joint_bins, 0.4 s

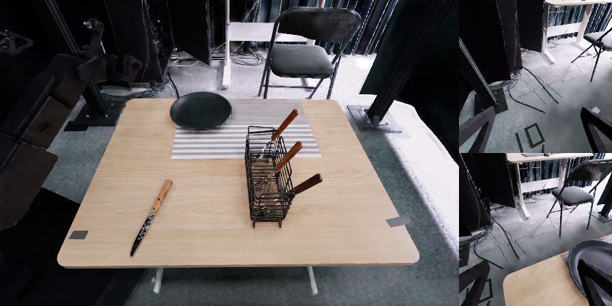R joints 1 4 -1 -114 -6 0 42, 561 -213 198, 94 3 -33, 3 -100 -2, 99. L joints -2 -4 2 113 6 0 -42, 554 223 186, 94 -1 -35, -1 -100 2, 99. Torso joints 120. Base. Camera 69 -742 534, 62 24 -74, 38 -92 2

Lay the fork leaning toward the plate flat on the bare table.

128 128 128 128 128 128 128 252 128 128 128 128 128 128 128 253 128 143 134 136
